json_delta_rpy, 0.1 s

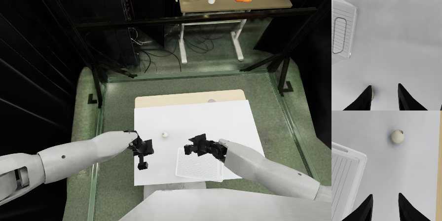R 351 -78 148, 33 49 -81, 89 12 44, 32. L 304 147 143, -14 -33 -94, -12 94 -31, 32. Base. Camera 159 56 1043, 40 0 -92, -3 -100 -1

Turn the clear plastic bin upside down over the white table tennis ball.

{"right": {"position": {"x": -6.5, "y": -9.4, "z": 1.7}, "rotation": {"roll": -0.3, "pitch": -1.3, "yaw": 1.9}, "grip": 0.37}, "left": {"position": {"x": -3.5, "y": -6.7, "z": 0.2}, "rotation": {"roll": -1.5, "pitch": -0.8, "yaw": -0.4}, "grip": 0.37}}
